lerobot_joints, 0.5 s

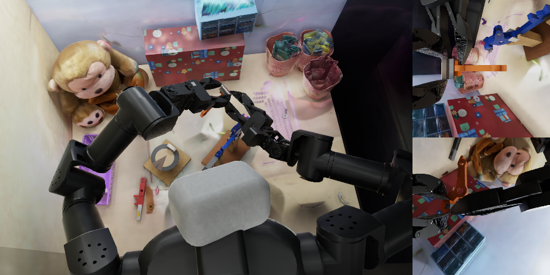R joints -45 -64 78 -124 -25 12 -28, 511 -96 278, 85 50 -16, 48 -63 61, 25. L joints -54 25 -43 -108 -126 -70 4, 520 -77 306, 40 -68 -62, 87 49 2, 41. Camera 6 15 1266, 35 -2 -93, -10 -99 -2
{"right_j1.pos": -45.3, "right_j2.pos": -64.4, "right_j3.pos": 77.7, "right_j4.pos": -124.3, "right_j5.pos": -25.1, "right_j6.pos": 11.7, "right_j7.pos": -28.4, "right_grip.pos": 27, "left_j1.pos": -54.3, "left_j2.pos": 25.1, "left_j3.pos": -43.3, "left_j4.pos": -108.1, "left_j5.pos": -126.0, "left_j6.pos": -69.9, "left_j7.pos": 4.0, "left_grip.pos": 45}

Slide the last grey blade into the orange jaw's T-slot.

{"right_j1.pos": -45.3, "right_j2.pos": -64.4, "right_j3.pos": 77.7, "right_j4.pos": -124.3, "right_j5.pos": -25.1, "right_j6.pos": 11.7, "right_j7.pos": -28.4, "right_grip.pos": 0, "left_j1.pos": -54.5, "left_j2.pos": 25.3, "left_j3.pos": -43.4, "left_j4.pos": -107.9, "left_j5.pos": -126.2, "left_j6.pos": -69.6, "left_j7.pos": 4.5, "left_grip.pos": 59}
